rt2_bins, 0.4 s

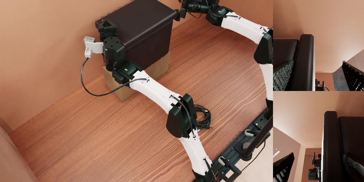R 612 -87 419, 72 70 7, 4 6 -100, 91. L 637 232 423, 87 -49 4, -3 2 100, 91. Camera -32 650 1090, 44 -38 -81, -65 -76 0

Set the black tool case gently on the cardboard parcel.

0 131 124 119 128 129 123 0 131 135 119 128 127 134 0
